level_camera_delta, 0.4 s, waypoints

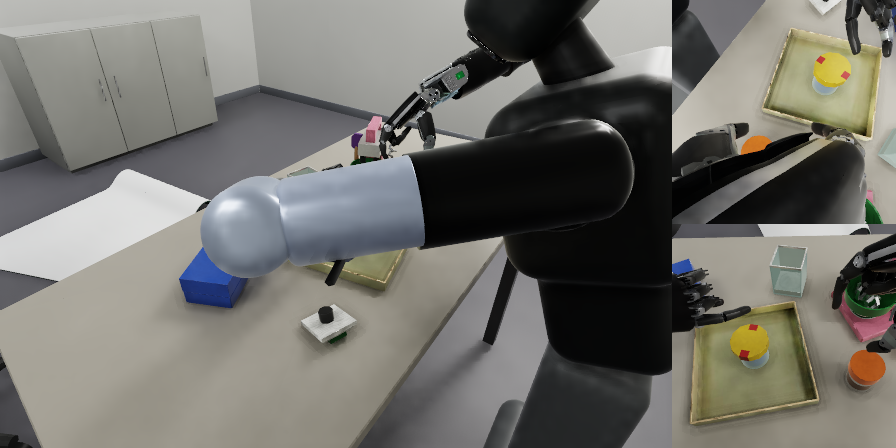R 137 356 767, -10 74 -66, -99 1 16, 63, tips 0 3 146, -9 82 135, -10 40 76, -28 43 76, -45 48 72. L -8 391 661, 9 47 88, 85 -49 18, 81, tips -21 -14 142, -11 79 132, 0 49 79, 16 48 69, 34 54 70. Camera 496, 0 56 83, 100 0 0

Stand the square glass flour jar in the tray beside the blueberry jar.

R540558539493490502498m500500500r500500500 L475500546466455449505t500500500i500500500m500500500
